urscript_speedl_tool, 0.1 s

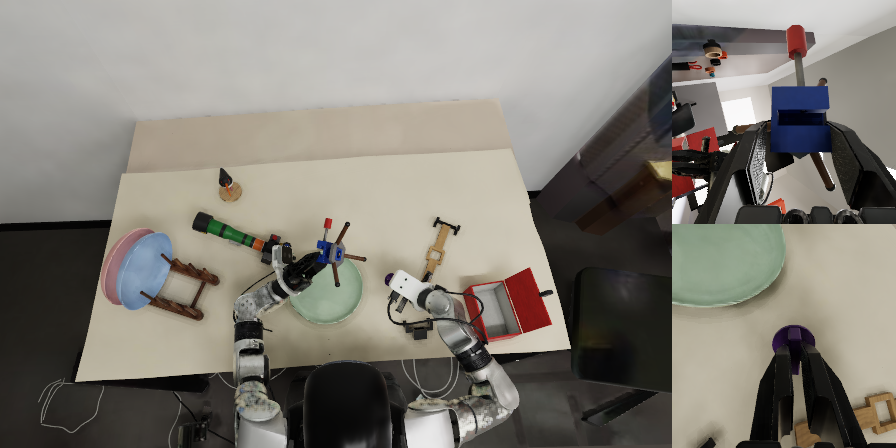R 157 950 293, -49 67 56, 51 -29 81, 7. L -22 831 314, 75 -53 40, -49 -85 -20, 41. Camera 1023, 1 90 43, 100 -1 0

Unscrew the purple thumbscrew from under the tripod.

speedl(in_tool([-0.077, 0.002, 0.067, 0.41, -0.10, 0.53]), a=5) # right
rq_move(255) # right
speedl(in_tool([0.000, 0.000, 0.000, 0.00, 0.00, 0.00]), a=5) # left
rq_move(255) # left
